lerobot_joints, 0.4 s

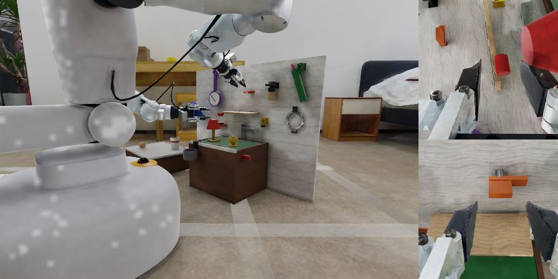R joints 20 57 -61 115 106 -5 77, 589 -20 498, 86 8 -50, 9 -100 0, 43. L joints 38 -29 35 -102 47 9 -27, 505 104 365, 77 -63 -3, 7 14 -99, 35. Camera -212 -768 448, 62 76 -18, 77 -63 0
{"right_j1.pos": 20.0, "right_j2.pos": 56.6, "right_j3.pos": -60.7, "right_j4.pos": 114.5, "right_j5.pos": 106.5, "right_j6.pos": -4.6, "right_j7.pos": 76.5, "right_grip.pos": 45, "left_j1.pos": 37.9, "left_j2.pos": -29.2, "left_j3.pos": 35.3, "left_j4.pos": -101.8, "left_j5.pos": 47.0, "left_j6.pos": 8.6, "left_j7.pos": -27.0, "left_grip.pos": 36}

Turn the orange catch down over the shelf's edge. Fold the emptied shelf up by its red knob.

{"right_j1.pos": 21.3, "right_j2.pos": 56.5, "right_j3.pos": -62.2, "right_j4.pos": 114.6, "right_j5.pos": 107.4, "right_j6.pos": -3.4, "right_j7.pos": 76.0, "right_grip.pos": 47, "left_j1.pos": 39.6, "left_j2.pos": -30.5, "left_j3.pos": 34.5, "left_j4.pos": -98.4, "left_j5.pos": 43.5, "left_j6.pos": 6.8, "left_j7.pos": -32.5, "left_grip.pos": 36}
